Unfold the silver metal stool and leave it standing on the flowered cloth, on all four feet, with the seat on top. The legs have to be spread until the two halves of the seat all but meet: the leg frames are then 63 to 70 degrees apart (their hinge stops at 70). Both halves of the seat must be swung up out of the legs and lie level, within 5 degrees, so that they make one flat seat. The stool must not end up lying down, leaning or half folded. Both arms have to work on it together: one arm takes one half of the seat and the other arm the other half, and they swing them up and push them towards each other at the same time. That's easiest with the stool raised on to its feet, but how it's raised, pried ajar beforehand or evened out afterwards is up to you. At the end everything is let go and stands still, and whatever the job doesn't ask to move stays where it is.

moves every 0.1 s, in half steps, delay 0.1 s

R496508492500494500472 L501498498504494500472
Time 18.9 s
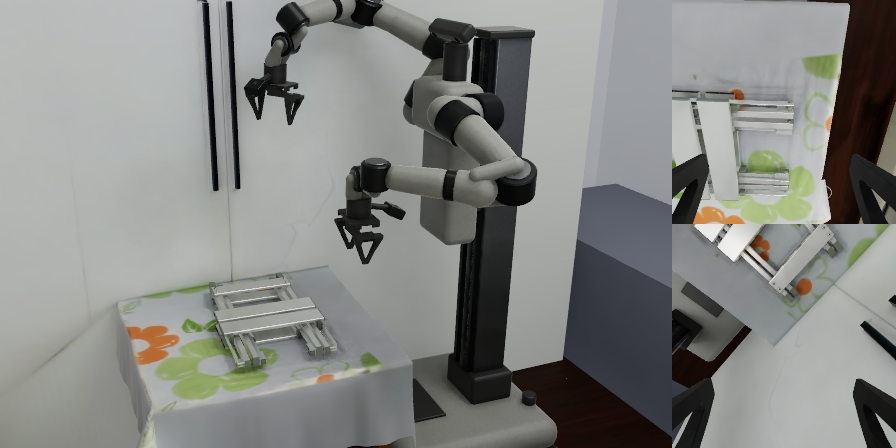C520 R464605727495600501411495545089e522539776 L515669660499600503537503407089e594612624

R493514485501486503472 L501496492507488498472
R493520478499482502485 L501496492510484497484e504454489
R498524476500482500500e508494478 L501496492510484497500e502446488
R499520480502486501500e512490474 L499494485505486498500
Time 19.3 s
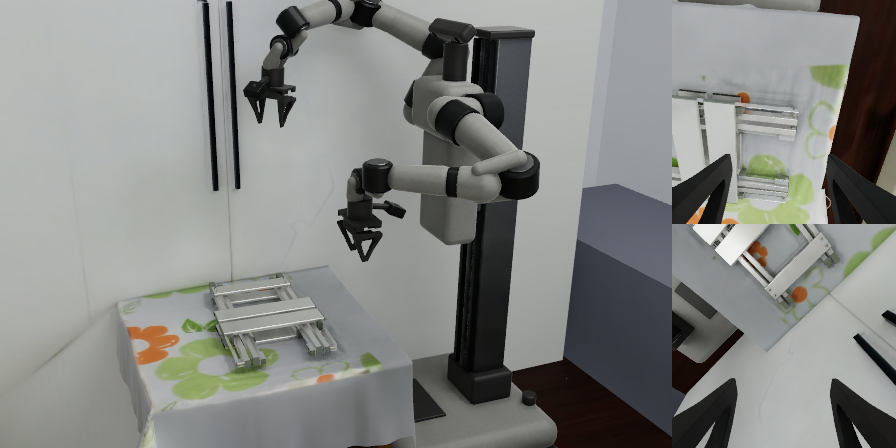C520 R462608725494600500408494538060e521539776 L517669660500600509543508410059e595608623

R497514480502486501500 L497492484505484498500
R493508472499482504500 L498492489508484496500
R493518478501482503500 L498494489508484496500
R494520481502484501500 L498496489510482497500e503462497
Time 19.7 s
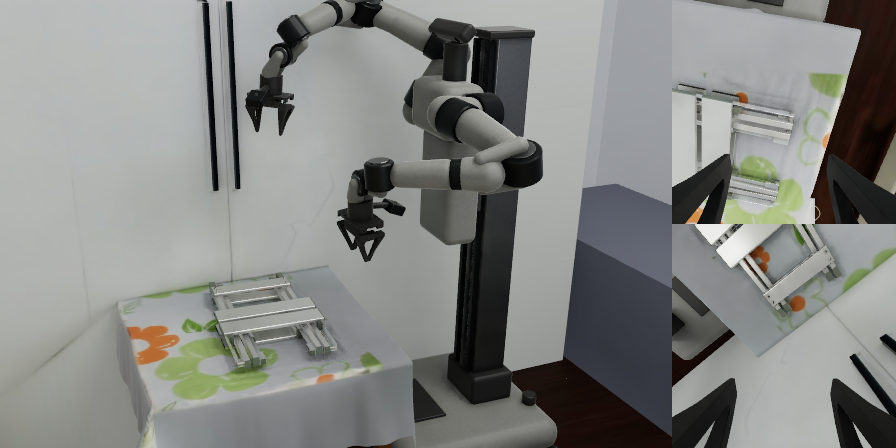C520 R460611721492600499404493528060e521539772 L517667658502599514551511415060e595601622

R500522483501486498500 L499496491509484499500e501462496
R500522483500484500500 L499494485505486498500
R497522484502482501500 L496492488507484498500
R498526482502482501500 L496494488510482497500
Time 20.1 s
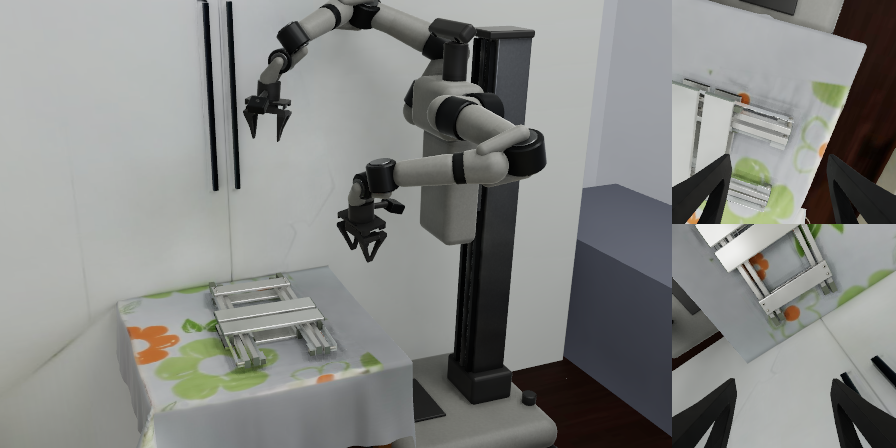C520 R459614717492600498402492518060e520540771 L518667657502598521559515421060e596596622

R499526480502482501500 L497494486510482497500
R499520487502486501500 L496496488507486498500
R500522487502486501500 L498496489505486498500
R499524485502484501500 L497496490510484497500
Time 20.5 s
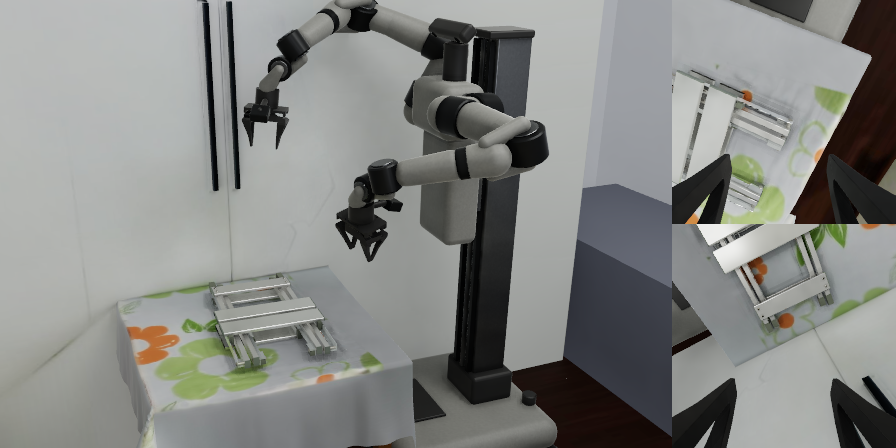C520 R458618713491600498401491507060e518542770 L517666656501596526566519427060e597591622

R500528483502482501500 L498496489510482497500
R500528483503480499500 L499496487510482497500
R500520487503486499500 L499498491505488498500
R502520488502486501500 L498498489506486496500
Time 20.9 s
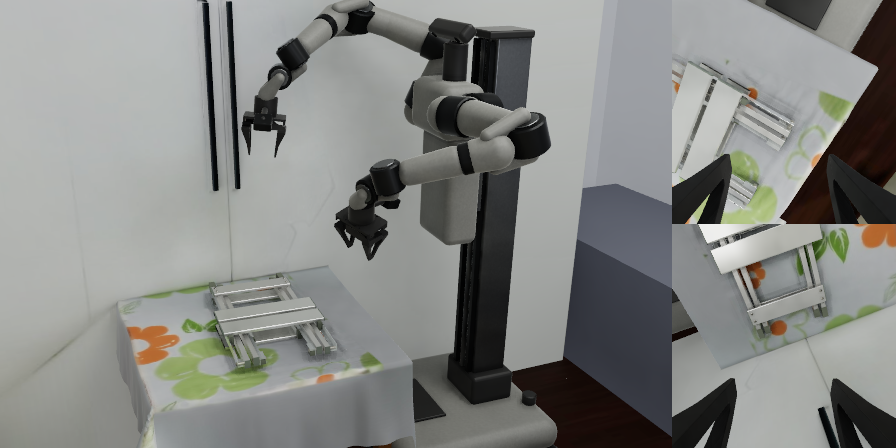C520 R457623710490599497401490495060e516543769 L517664654500595532573522435060e597587622

R500524487501482503500 L497496490510482497500
R500528487504482501500 L497496486510480497500
R501530485504482501500 L499496485510482495500
R502518488502486501500 L498496489507488498500
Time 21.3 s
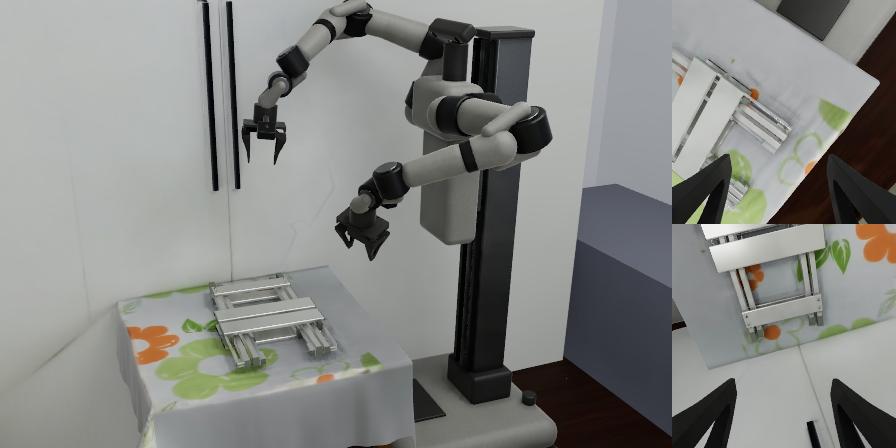C520 R457627707489599497402489485060e515545768 L517664653499592539580525445060e597585622

R501518492502486501500 L495496490505488498500
R502524490502482501500 L497496490508484496500
R507532488502480501500 L497496486510482495500
R509532488503480499500 L496494483510482497500
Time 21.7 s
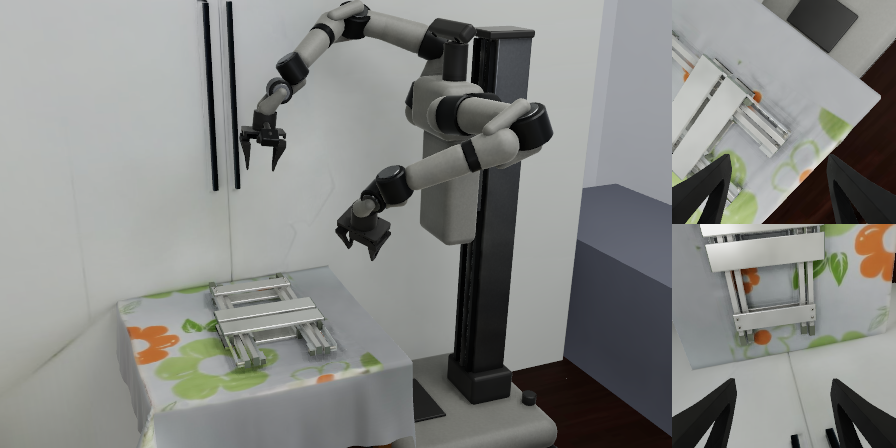C520 R456631705489599496404488474060e514546767 L518664652497589545584526453060e597583622

R507528488504480501500 L495494485510482497500
R504528489504480501500 L494492487510482495500
R507530488502480501500 L493492485510482495500
R508530490502482501500 L496494483510482497500
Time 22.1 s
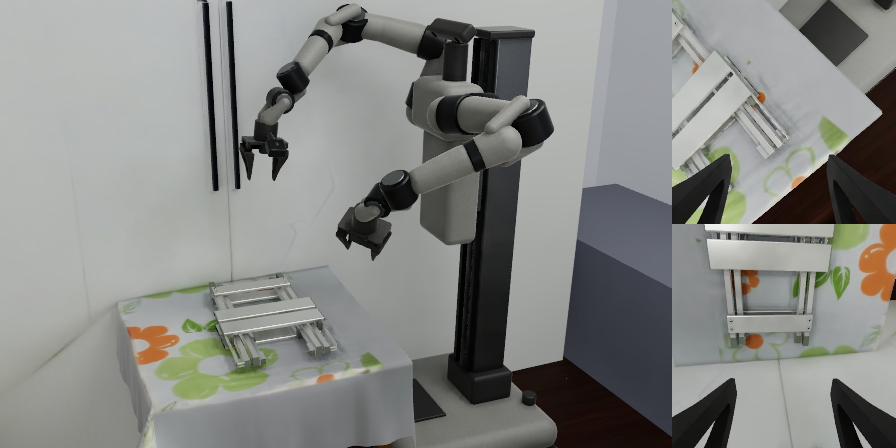C520 R457636702488599496409488461060e512548766 L517663650494586551590527465060e598582623

R507530492503480503500 L497496484510482495500
R506530489503480503500 L495494485510482495500
R507528488501480503500 L495494485508484495500
R505528487501480503500 L496496483508484495500
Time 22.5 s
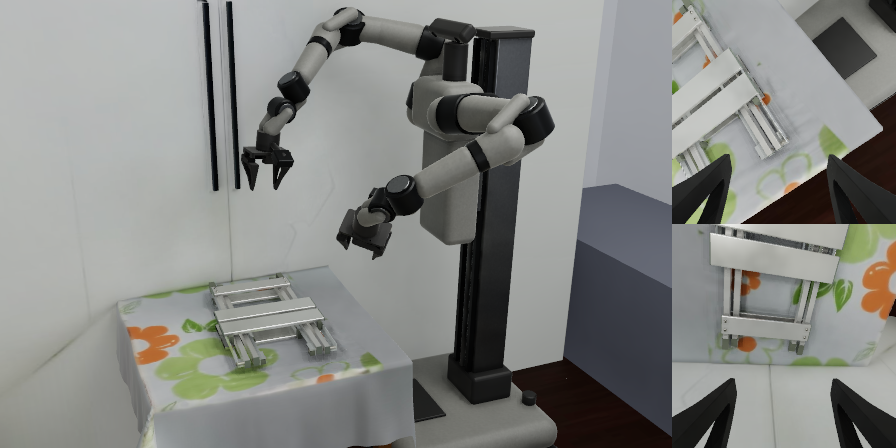C520 R458642701488599496415488449060e510550765 L517662649491581558594527478060e598581623

R504528489501480503500 L496494483508482495500
R505530487501480503500 L496496483511482493500
R504530489503480503500 L496496483511484493500
R504530489503480503500 L496496483509484493500
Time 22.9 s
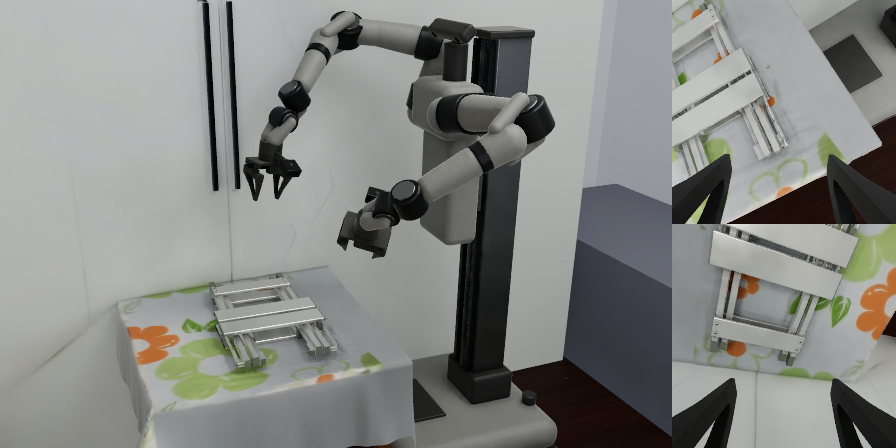C520 R460648698488599495423488438060e509553764 L516661646486577562596525490060e598580623

R502518494501488503500 L498500493506490496500
R502518494499488502500 L497500490506490496500
R499522491501484503500 L497498486509486493500
R501530492503480503500 L497498484512484492500
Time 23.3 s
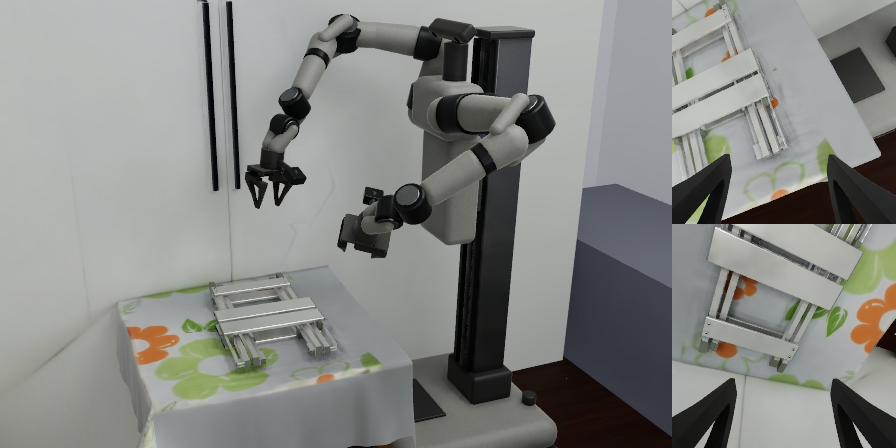C520 R461652697488599495430488430060e508555763 L515660645483573566597523500060e598580623

R505532491501480503500 L497498486512484492500
R506530489501480503500 L497498486512486492500
R503530493501480503500 L497500486512486492500
R502530490501480503500 L496500488512486490500
